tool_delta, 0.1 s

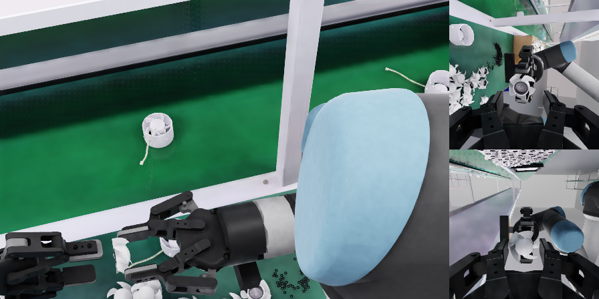R -107 729 319, -96 -12 -26, 26 -1 -97, 41. L -163 711 299, 93 29 25, 27 -96 9, 53. Camera 925, 0 84 54, 100 0 0

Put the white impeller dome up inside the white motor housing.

R504495496501511499460 L500506482506500501499
